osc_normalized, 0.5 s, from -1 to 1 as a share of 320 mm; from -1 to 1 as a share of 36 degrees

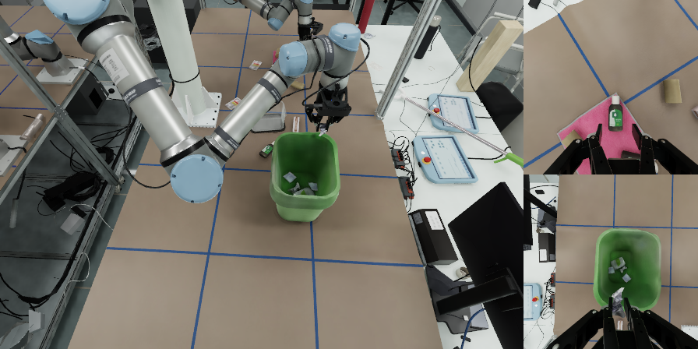R 589 -475 368, 0 0 -100, -100 -1 0, 27. L 590 404 105, 9 -6 -99, -53 -85 0, 61. Camera 425 -1125 1021, -4 57 -82, 100 5 -1

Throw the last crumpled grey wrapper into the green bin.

[0.001, 0.001, -0.001, -0.001, 0.006, 0.000, 0.81, 0.000, 0.000, 0.000, 0.000, 0.000, 0.000, -0.38]
